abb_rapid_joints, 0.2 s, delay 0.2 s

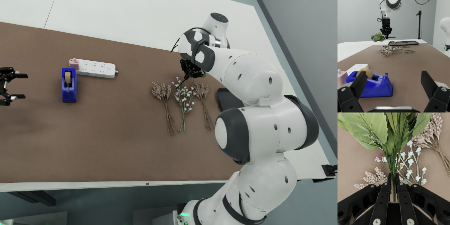R joints 53 17 -52 -109 14 121 34, 609 -357 136, 3 -1 -100, -62 -79 -1, 10. L joints 16 15 1 -137 -78 82 155, 461 304 139, 12 -99 1, -99 -12 -6, 88. Camera -36 -5 851, 49 -27 -82, -8 -96 27
T_ROB_R: MoveAbsJ [53.0,16.6,-52.4,-108.8,14.1,120.7,33.6], vmax, fine, tool0;
T_ROB_R: g_MoveTo 10.5;
T_ROB_L: MoveAbsJ [16.1,14.7,1.3,-136.7,-78.0,81.9,155.2], vmax, fine, tool0;
T_ROB_L: g_MoveTo 88.1;

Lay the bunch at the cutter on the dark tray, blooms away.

T_ROB_R: MoveAbsJ [39.4,8.9,-53.1,-115.5,12.2,126.4,-5.4], vmax, fine, tool0;
T_ROB_R: g_MoveTo 0.5;
T_ROB_L: MoveAbsJ [17.0,16.2,0.7,-136.8,-77.0,82.2,157.7], vmax, fine, tool0;
T_ROB_L: g_MoveTo 88.2;
